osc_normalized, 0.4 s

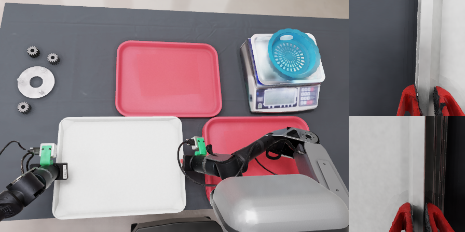R 266 47 91, 22 39 -89, -3 -91 -40, 7. L 277 485 90, 34 -1 -94, -2 -100 0, 10. Camera 183 206 1010, 27 -14 -95, -7 -99 13

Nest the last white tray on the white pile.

[0.004, 0.001, -0.024, 0.000, 0.000, 0.000, 1.00, -0.001, -0.003, -0.028, 0.000, 0.000, 0.000, 1.00]
